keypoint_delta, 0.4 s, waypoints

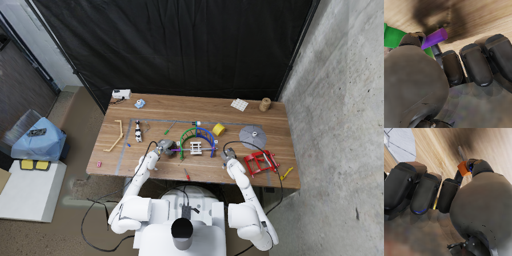R 258 1321 534, 51 85 7, 12 1 -99, 11, tips -67 -153 227, -66 -171 228, -31 -138 134, -12 -143 127, 7 -146 125. L -106 1351 625, 39 92 2, -2 -1 100, 14, tips -49 158 217, -49 182 219, -18 147 127, 0 153 117, 17 159 112. Camera 1378, 1 86 51, 100 -1 0

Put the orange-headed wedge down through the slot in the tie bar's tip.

R538465543394534477389534499t500500500i500500500l500500500 L500500500500500486500500514t500500500i500500500r500500500
